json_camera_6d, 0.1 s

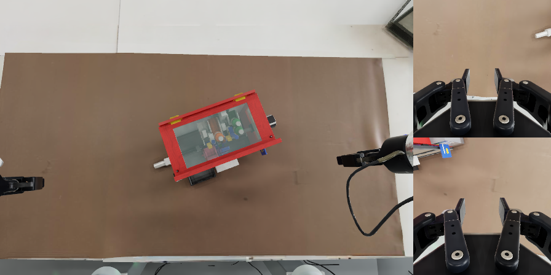R 362 55 576, -20 16 97, 97 -12 22, 48. L -410 109 528, -3 15 99, 100 -6 4, 40. Camera 890, 2 -14 -99
{"right": {"position": [0.362, 0.055, 0.576], "rotation": [-0.149, -0.980, 0.132, 0.969, -0.117, 0.219], "gripper": 0.048}, "left": {"position": [-0.410, 0.109, 0.528], "rotation": [-0.069, -0.987, 0.147, 0.997, -0.064, 0.036], "gripper": 0.040}}

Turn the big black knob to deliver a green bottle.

{"right": {"position": [0.335, 0.021, 0.637], "rotation": [-0.254, -0.967, 0.019, 0.801, -0.199, 0.564], "gripper": 0.053}, "left": {"position": [-0.410, 0.109, 0.528], "rotation": [-0.069, -0.987, 0.147, 0.997, -0.064, 0.036], "gripper": 0.040}}
